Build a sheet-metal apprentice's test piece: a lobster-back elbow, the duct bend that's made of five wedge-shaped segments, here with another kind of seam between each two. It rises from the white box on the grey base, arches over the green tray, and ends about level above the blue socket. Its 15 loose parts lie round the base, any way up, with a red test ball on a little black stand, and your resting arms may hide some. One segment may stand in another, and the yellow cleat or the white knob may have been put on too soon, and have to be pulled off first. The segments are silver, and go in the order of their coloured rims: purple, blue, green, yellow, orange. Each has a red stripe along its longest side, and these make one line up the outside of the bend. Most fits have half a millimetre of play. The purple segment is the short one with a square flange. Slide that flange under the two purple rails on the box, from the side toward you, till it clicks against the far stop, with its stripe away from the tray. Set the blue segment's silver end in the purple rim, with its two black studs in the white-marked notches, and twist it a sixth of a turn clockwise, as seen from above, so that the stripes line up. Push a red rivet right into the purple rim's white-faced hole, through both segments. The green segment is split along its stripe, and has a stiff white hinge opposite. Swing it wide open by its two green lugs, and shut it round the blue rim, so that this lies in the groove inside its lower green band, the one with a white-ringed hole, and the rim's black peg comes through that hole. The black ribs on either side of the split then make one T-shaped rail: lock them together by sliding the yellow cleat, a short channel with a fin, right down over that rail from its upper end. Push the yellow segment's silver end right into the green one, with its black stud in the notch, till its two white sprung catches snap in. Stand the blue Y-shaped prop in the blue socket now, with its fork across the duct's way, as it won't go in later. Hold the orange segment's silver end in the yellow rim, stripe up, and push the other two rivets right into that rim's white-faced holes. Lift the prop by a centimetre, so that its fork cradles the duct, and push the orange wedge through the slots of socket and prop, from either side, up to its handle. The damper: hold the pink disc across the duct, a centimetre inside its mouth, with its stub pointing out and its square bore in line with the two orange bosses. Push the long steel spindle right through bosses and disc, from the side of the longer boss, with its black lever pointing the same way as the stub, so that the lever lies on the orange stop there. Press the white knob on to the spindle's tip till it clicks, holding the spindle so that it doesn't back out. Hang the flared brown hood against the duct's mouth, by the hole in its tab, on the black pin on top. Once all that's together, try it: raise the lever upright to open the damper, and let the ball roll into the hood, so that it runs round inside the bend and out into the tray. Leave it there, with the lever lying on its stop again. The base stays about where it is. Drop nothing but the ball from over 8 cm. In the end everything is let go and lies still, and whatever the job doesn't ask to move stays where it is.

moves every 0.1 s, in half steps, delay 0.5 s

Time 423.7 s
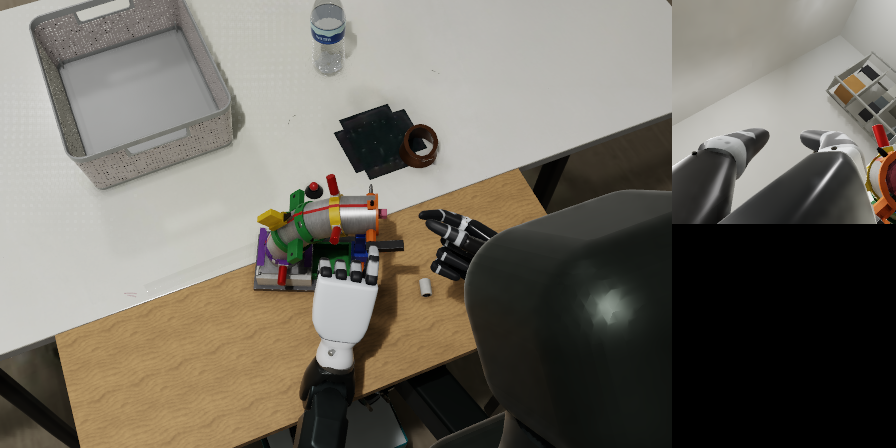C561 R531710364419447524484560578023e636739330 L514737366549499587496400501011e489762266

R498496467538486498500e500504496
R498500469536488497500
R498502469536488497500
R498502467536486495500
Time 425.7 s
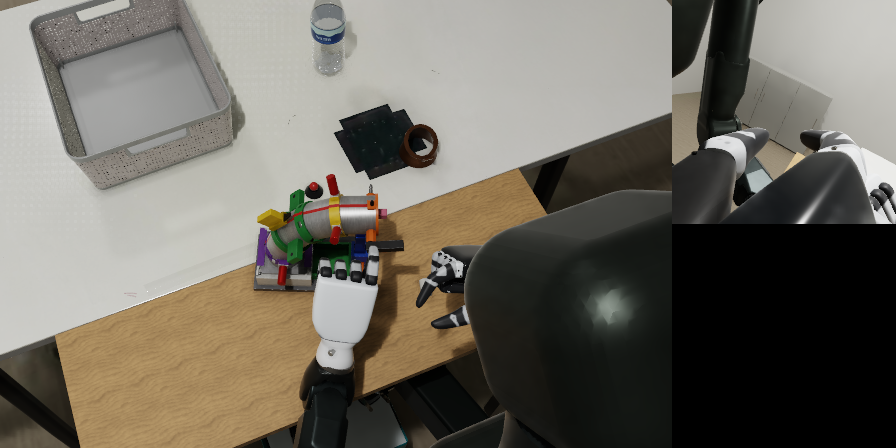C561 R530719333428501431437457565023e635734337 L514737366549499587496400501011e489762266

R504536500538486485500e483492521
R507538505537488483500e483492519
R504536506537488485500
R505536509537488485500
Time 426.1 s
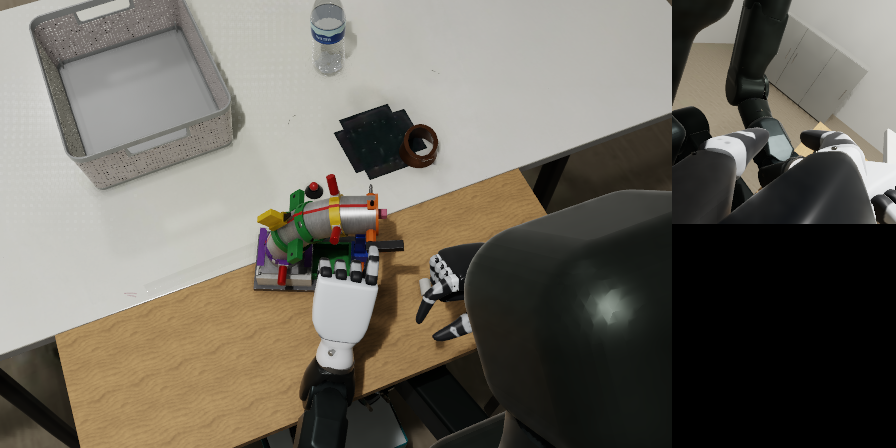C561 R531726331434523428429451550024e633733339 L514737366549499587496400501011e489762266

R505536509537488485500
R507536514537488485500
R508536516537488483500
R507536520537490483500
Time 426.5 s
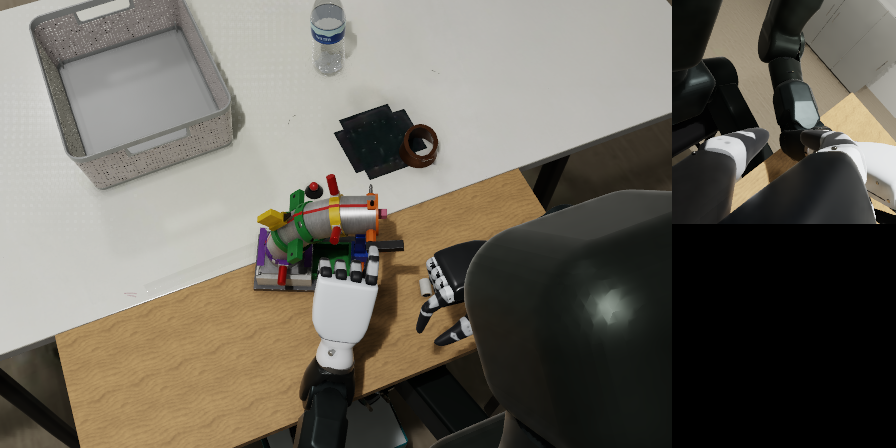C561 R533734332444548433419450532024e631730343 L514737366549499587496400501011e489762266

R506534522537490483500
R506534526537492483500e490468529
R508532529537492483500e490462529
R508530533537492483500
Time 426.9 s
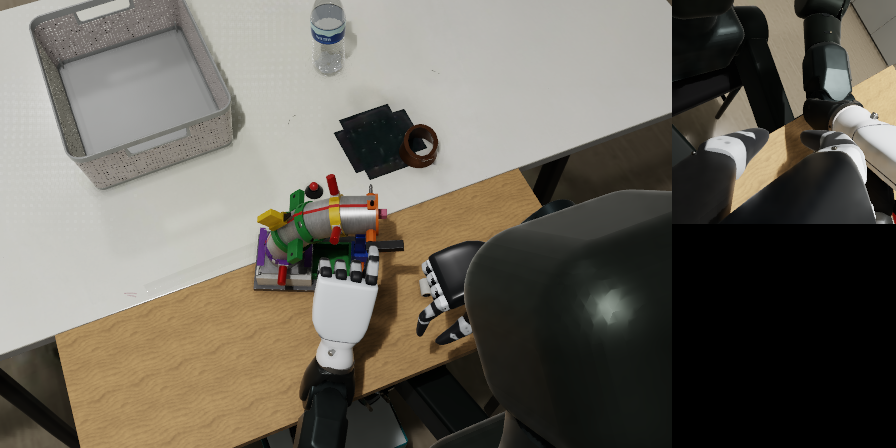C561 R535744336456572445411455512024e628727347 L514737366549499587496400501011e489762266

R509528542539494484500
R507530540537496483500e485466526
R504530538535496484500e484462528
R504524547538496485500
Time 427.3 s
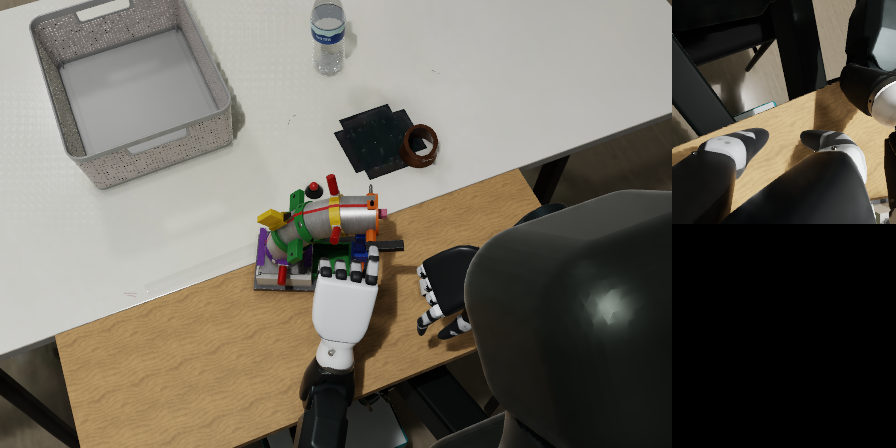C561 R536752339470588463406466497024e625724351 L514737366549499587496400501011e489762266

R501522555541496484500
R501528546537496483500e469482522
R494526536532496485500e467478523
R494510526523498492500
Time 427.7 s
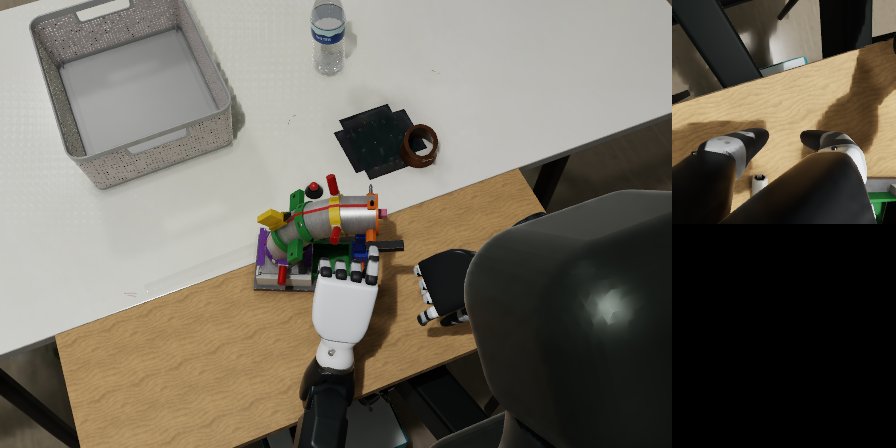C561 R538759347481597483403479488024e623720355 L514737366549499587496400501011e489762266

R491506522512498498500
R494514519507498499500e490478513
R498518521505500498500e491470516
R497508523507500499500
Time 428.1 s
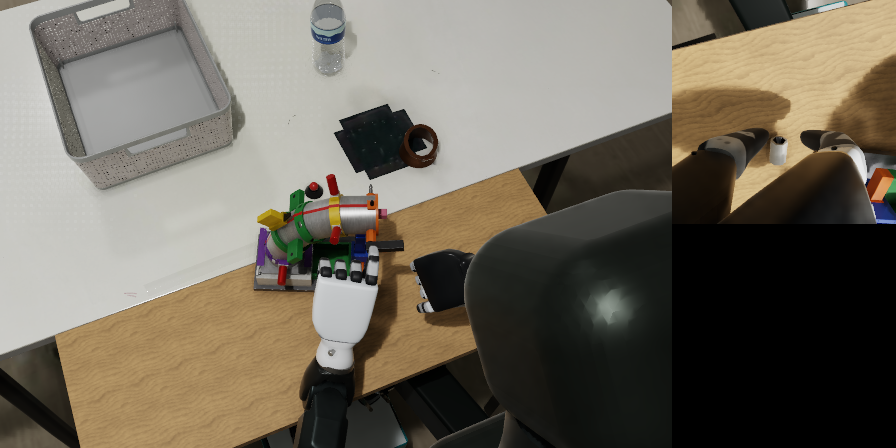C561 R540766357494599512402496483024e620716359 L514737366549499587496400501011e489762266

R496502526507500499500
R499508517
R498510514504500500500e492482510
R499510513e492480510
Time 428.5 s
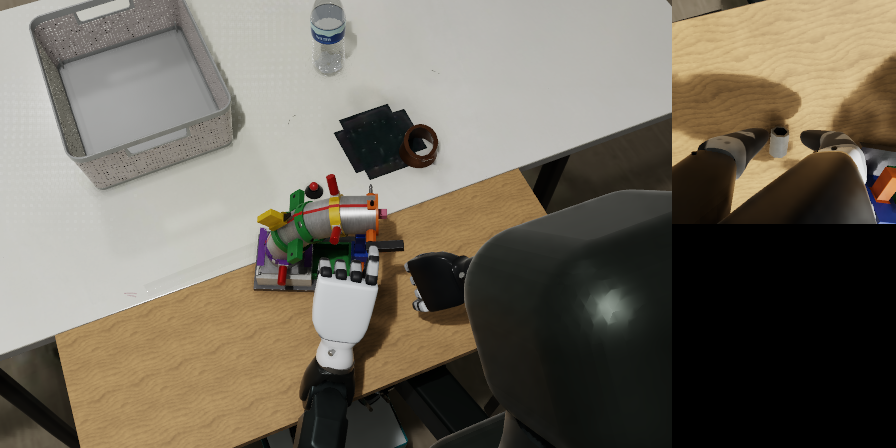C561 R539769359495599516402498481024e617714361 L514737366549499587496400501011e489762266

R498504516505500498500
R498498516
R498500506
hold
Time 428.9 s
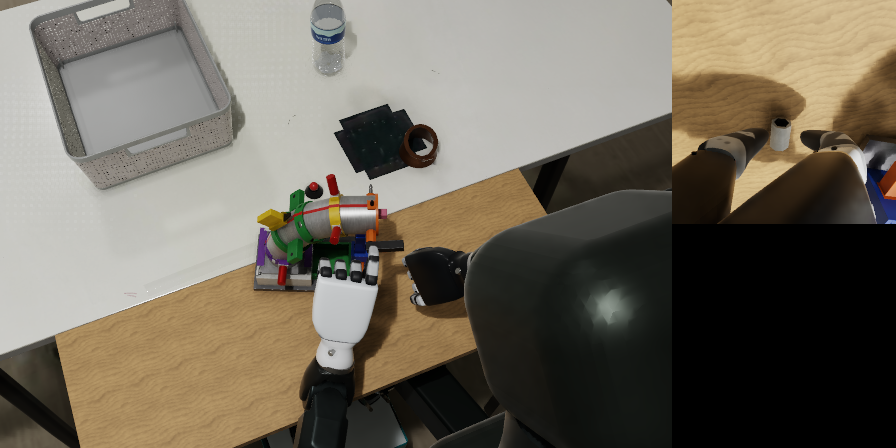C561 R539770363496598519402499482024e616712362 L514737366549499587496400501011e489762266

hold
hold
hold
R498504506
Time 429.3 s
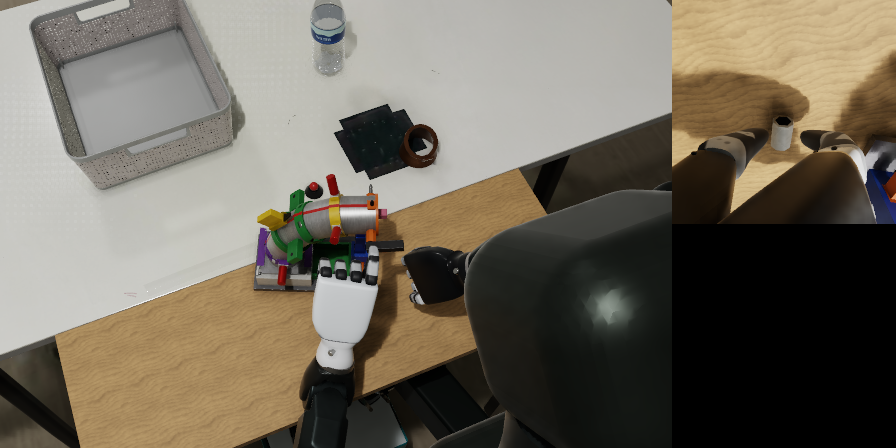C561 R539771365496598521402500482024e615710363 L514737366549499587496400501011e489762266

R498508510
R498512510
R497510507
R498512506e493488506
R498514506e493486508
R495510511
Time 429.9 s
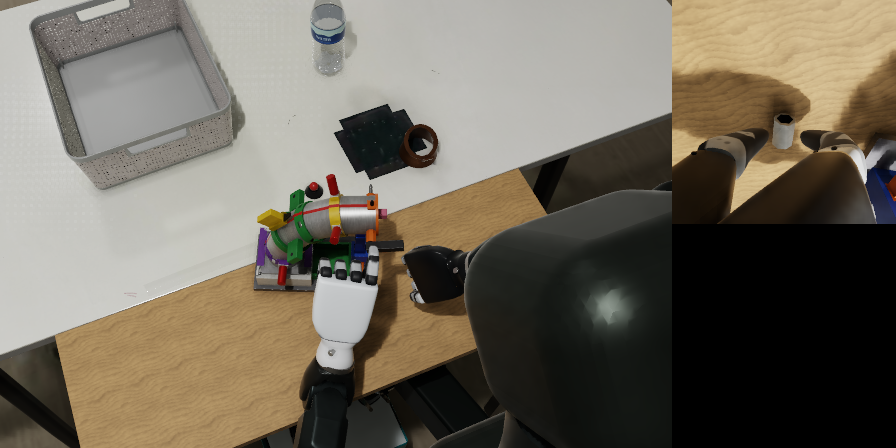C561 R539772366497598522401501483024e615709363 L514737366549499587496400501011e489762266

R493504512
R497508507
R495510507
R497512507502500501500
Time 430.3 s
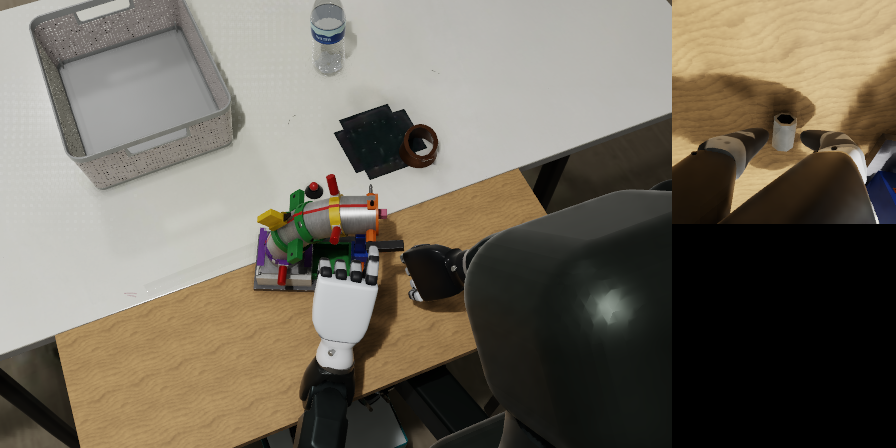C561 R539774367497598521402501482024e615709363 L514737366549499587496400501011e489762266

R498512504
R498510499e493490506
R500508496e493488506
hold
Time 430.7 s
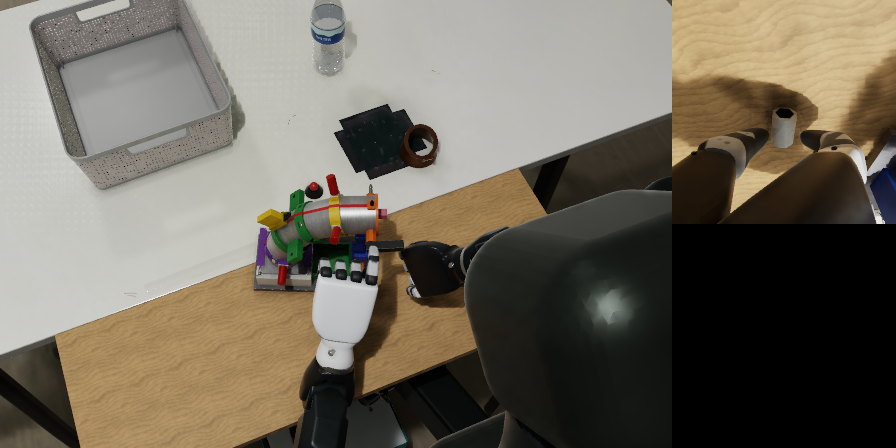C561 R538775370497597522401500484024e614708364 L514737366549499587496400501011e489762266

R492492503
R496496498
R496498498
hold
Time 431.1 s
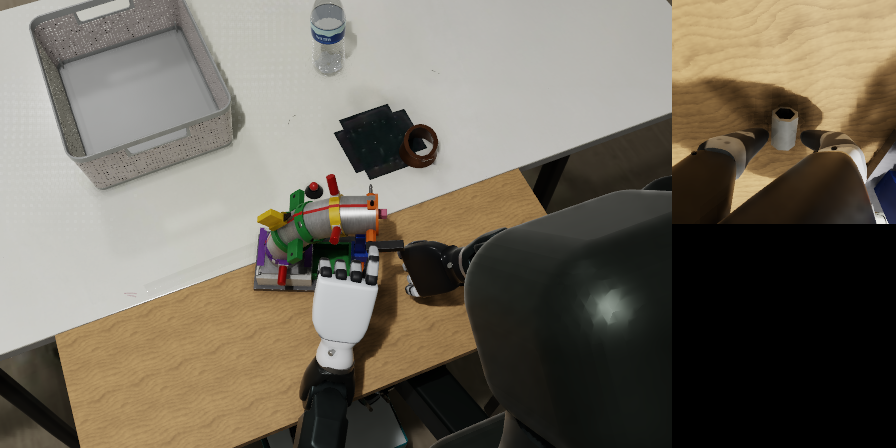C561 R539778370497597523402501483024e613708364 L514737366549499587496400501011e489762266

hold
hold
hold
R498500499500500500471
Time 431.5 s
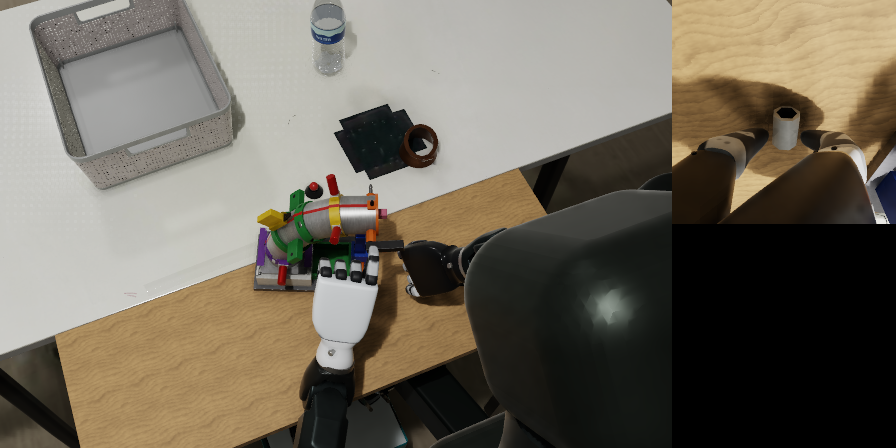C561 R538777371497597523402501483024e613707364 L514737366549499587496400501011e489762266

R500500500500500500471
R500500500500500500489
R500500500500500500489
R502500501500500500489
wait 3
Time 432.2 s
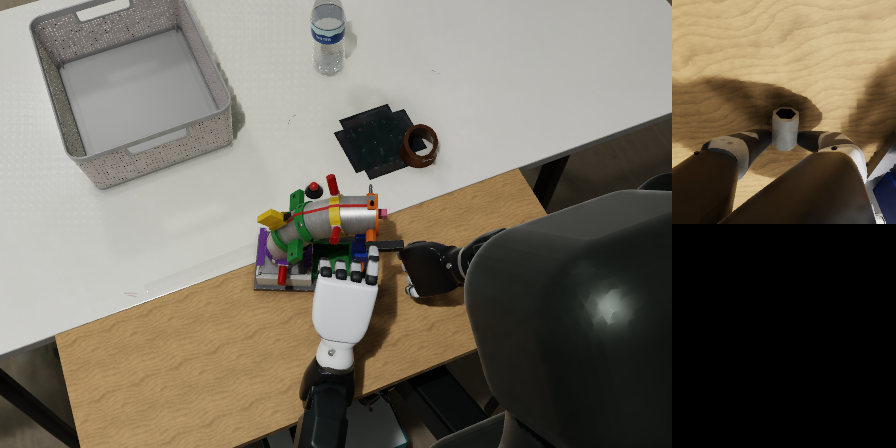C561 R538777371496597523402501483016e614706364 L514737366549499587496400501011e489762266

hold
R514470497
R529440497
R518438514499498517490
R504452532499498530490
R500468537495500533490
R502478538495502533490
R496480537494502534490
R496482535493502532490e529498486
R494484536495502533490e522500488
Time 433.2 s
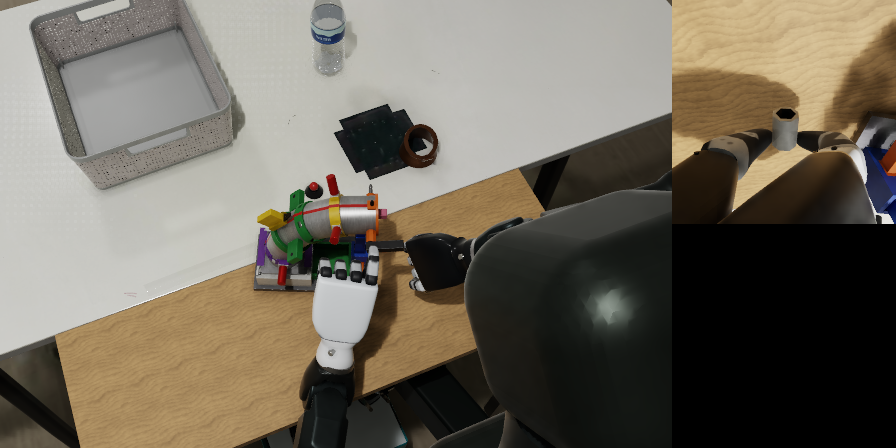C561 R537767370486597520402491480016e618702364 L514737366549499587496400501011e489762266

R490478539497502533490
R489480539497502533490
R487480536496504535490
R484480534496504535490
